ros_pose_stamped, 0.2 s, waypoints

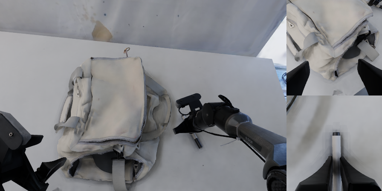R 372 -163 13, 23 12 -97, 51 -86 1, 12. L 162 204 222, 55 -29 -78, -50 -87 -3, 79. Camera 83 -32 640, 53 8 -84, 15 -99 0
right_pose: {position: {x: 0.3720, y: -0.1627, z: 0.0134}, orientation: {x: -0.957, y: -0.261, z: -0.126, w: 0.029}}
right_gripper: {position: 0.0120}
left_pose: {position: {x: 0.1624, y: 0.2041, z: 0.2221}, orientation: {x: 0.911, y: -0.246, z: 0.322, w: 0.073}}
left_gripper: {position: 0.0786}

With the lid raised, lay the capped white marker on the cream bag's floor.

right_pose: {position: {x: 0.3673, y: -0.1574, z: 0.0389}, orientation: {x: -0.942, y: -0.311, z: -0.120, w: 0.041}}
right_gripper: {position: 0.0000}
left_gripper: {position: 0.0788}
